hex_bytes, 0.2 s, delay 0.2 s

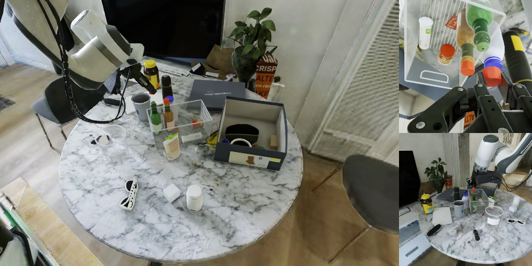R -182 503 760, 41 86 29, -58 0 81, 24. Camera 731, 1 70 72, 100 -2 0

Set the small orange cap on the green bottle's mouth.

8067FF802800800800FEB
